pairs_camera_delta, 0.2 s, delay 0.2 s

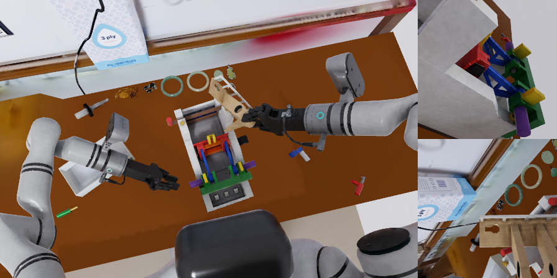R 89 -39 692, -73 -2 69, 59 48 65, 18. L -95 113 843, 83 35 42, 23 47 -85, 24. Camera 975, 0 -25 -97

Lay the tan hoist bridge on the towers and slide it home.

R: position x=-38 y=+14 z=-4 rotation rx=+10.7 ry=+19.2 rz=-16.3 grip=-18 | L: position x=+0 y=+0 z=+0
